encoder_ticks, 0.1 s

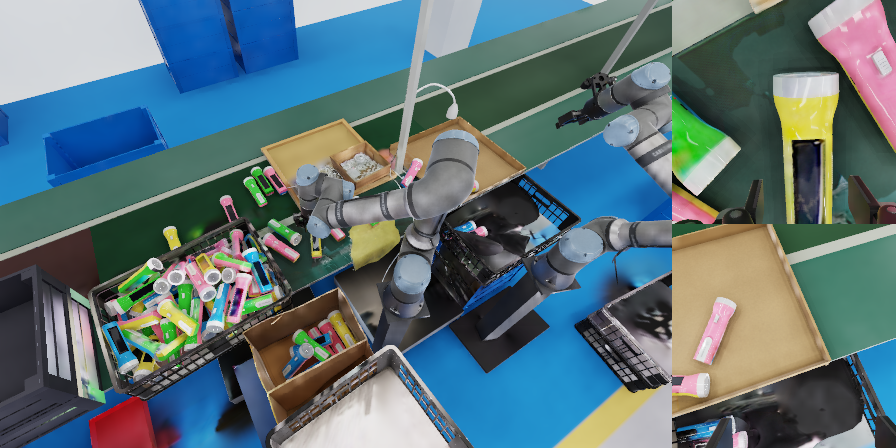R joints -72 -54 -111 -78 81 15, 378 -367 415, 47 -1 -88, 1 -100 2, 87. L joints -29 -89 -127 -54 90 66, 319 596 90, 0 0 -100, -10 -100 0, 56. Camera -461 643 1186, 58 -11 -81, -18 -98 0
1228,1433,782,1165,2971,2214,87,1714,1037,605,1429,3075,2794,56

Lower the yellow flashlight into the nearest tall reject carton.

1228,1433,782,1165,2971,2214,87,1706,1032,603,1436,3074,2782,56
